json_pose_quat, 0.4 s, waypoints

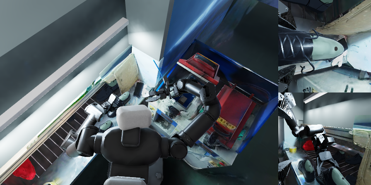R 360 -50 303, -26 94 -20, 14 -17 -98, 92. L 430 162 50, 57 -38 -73, -59 -81 -4, 84. Camera -130 -47 1351, 46 3 -89, 6 -100 0
{"right": {"position": [0.360, -0.050, 0.303], "rotation": [0.630, -0.762, -0.137, 0.057], "gripper": 0.092}, "left": {"position": [0.430, 0.162, 0.050], "rotation": [0.097, 0.882, -0.294, 0.354], "gripper": 0.084}}

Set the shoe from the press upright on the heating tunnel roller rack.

{"right": {"position": [0.360, -0.049, 0.302], "rotation": [0.630, -0.762, -0.136, 0.059]}, "left": {"position": [0.441, 0.159, 0.009], "rotation": [0.099, 0.885, -0.286, 0.355], "gripper": 0.043}}
